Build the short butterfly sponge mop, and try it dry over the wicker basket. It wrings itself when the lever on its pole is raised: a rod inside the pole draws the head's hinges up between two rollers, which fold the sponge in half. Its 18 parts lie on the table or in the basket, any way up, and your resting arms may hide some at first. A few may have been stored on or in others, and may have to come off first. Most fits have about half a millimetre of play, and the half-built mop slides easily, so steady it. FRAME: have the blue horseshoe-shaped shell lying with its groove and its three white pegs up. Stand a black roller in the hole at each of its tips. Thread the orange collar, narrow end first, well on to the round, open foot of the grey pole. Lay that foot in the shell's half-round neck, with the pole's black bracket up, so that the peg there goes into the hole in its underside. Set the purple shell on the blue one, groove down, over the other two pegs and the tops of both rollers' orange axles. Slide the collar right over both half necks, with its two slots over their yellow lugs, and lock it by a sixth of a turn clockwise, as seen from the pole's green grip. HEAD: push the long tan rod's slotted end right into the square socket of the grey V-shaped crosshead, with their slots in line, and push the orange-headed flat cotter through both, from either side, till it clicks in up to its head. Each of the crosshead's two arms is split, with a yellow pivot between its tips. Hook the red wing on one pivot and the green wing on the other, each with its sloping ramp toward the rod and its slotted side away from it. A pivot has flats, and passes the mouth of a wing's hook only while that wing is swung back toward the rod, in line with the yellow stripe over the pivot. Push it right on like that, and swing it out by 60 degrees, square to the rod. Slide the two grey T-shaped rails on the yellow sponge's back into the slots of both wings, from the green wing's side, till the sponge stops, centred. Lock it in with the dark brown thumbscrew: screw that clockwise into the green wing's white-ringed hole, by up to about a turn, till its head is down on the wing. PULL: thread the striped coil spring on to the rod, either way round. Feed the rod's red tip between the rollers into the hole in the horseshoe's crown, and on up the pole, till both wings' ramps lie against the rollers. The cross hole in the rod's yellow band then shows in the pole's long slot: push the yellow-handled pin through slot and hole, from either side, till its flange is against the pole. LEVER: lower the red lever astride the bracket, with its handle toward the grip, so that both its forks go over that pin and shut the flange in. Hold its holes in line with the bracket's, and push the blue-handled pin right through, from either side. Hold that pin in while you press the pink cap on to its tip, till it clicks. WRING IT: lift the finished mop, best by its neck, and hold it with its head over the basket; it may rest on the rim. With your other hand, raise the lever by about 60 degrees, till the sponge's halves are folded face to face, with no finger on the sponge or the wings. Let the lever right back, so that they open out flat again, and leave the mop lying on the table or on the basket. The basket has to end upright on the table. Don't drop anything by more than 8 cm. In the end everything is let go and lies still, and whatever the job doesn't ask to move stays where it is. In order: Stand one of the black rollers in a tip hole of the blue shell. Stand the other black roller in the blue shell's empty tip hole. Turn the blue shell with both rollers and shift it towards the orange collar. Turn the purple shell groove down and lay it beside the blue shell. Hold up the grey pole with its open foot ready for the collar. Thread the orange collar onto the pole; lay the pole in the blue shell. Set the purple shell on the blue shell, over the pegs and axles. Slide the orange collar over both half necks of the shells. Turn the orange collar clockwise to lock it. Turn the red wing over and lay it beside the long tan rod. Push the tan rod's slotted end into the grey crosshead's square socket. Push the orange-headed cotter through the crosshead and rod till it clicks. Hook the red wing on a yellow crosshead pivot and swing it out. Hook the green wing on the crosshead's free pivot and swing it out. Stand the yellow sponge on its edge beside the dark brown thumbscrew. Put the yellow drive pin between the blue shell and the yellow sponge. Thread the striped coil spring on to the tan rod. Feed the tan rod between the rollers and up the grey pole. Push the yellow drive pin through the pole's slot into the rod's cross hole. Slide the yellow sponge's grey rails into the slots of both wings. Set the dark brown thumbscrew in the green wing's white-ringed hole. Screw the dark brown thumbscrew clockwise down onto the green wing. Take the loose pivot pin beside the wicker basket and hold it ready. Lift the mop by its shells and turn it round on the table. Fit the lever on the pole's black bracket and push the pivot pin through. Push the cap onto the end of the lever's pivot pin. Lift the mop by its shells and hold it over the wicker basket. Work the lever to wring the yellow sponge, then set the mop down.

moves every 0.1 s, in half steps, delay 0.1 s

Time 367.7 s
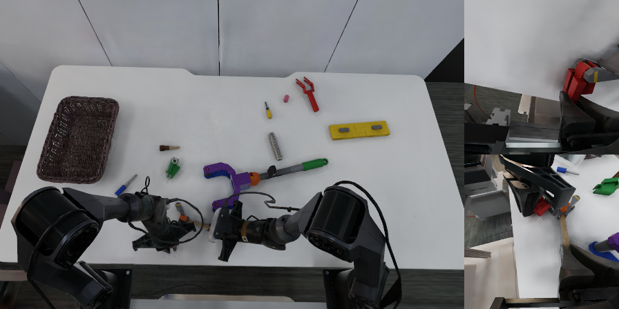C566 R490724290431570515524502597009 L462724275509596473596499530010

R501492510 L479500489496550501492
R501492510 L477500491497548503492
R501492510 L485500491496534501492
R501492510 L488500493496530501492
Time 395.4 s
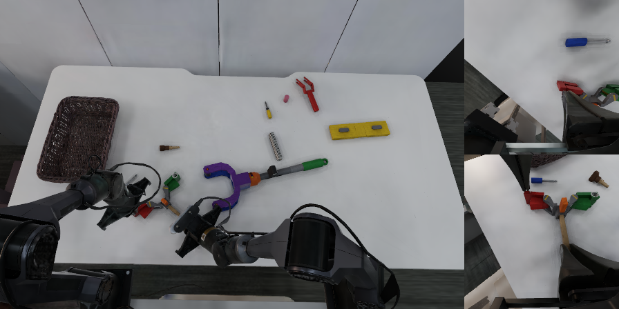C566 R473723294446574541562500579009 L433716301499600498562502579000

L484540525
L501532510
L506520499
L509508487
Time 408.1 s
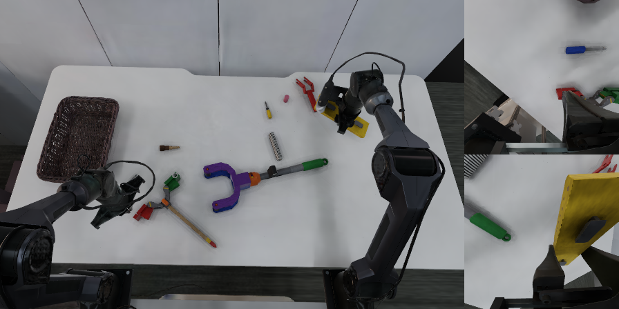C566 R590698372511598517543480588052 L430713301500600501562500579000

R377416495521556567490
R377414495516554568490
R377412495512554571490
R377410495506552573490
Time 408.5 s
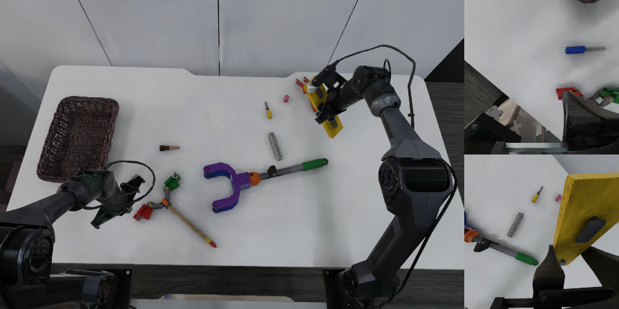C566 R572687371484595527573493568052 L430713301500600501562500579000

R377408495502550574490
R376406493497546575490
R378406492493544576490
R380404492488542575490
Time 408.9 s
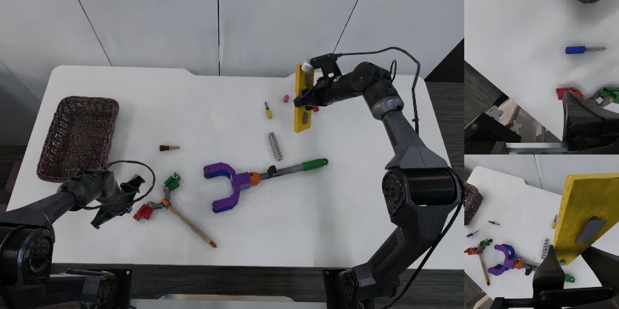C566 R550673369455582536586529542052 L430713301500600501562500579000

R380404492485540576490
R382404489478536576490
R384402489474534577490
R384402489470530576490
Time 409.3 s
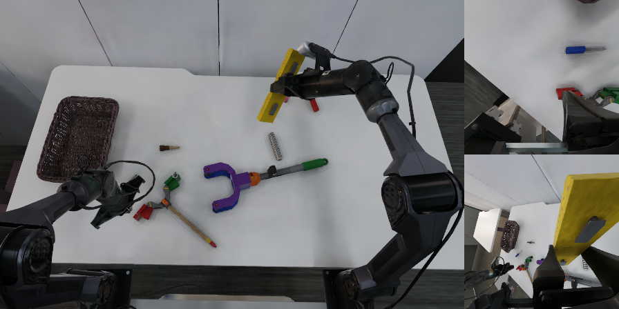C566 R533663368436567539576561521052 L430713301500600501562500579000

R386398490468528576490
R422422495479520555490
R461448500491512531490
R488468503499506513490
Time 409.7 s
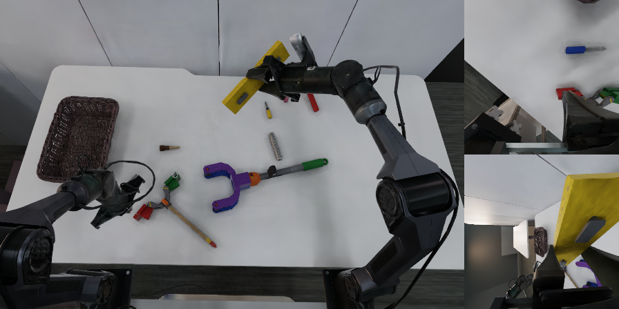C566 R516652366422549539552585499052 L430713301500600501562500579000

R497478503501504506490
R499478502503502505490
R500480502505502505490
R500482502
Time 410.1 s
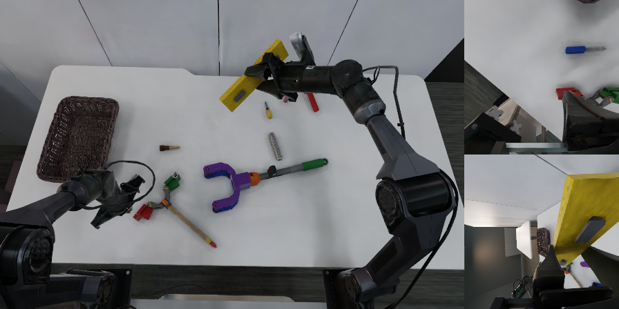C566 R515651366421547540550587497052 L430713301500600501562500579000

R500486500
R500492498
hold
hold
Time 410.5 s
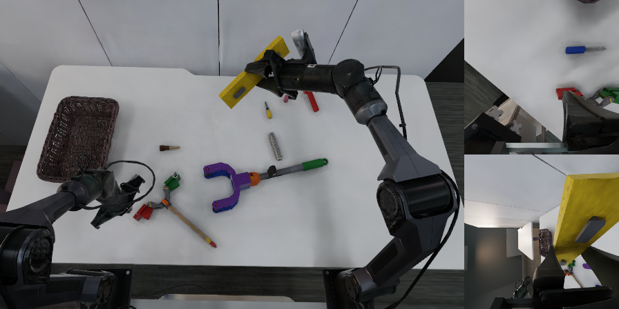C566 R515649367421545541549587499052 L430713301500600501562500579000

R500504498
R500504498
hold
hold
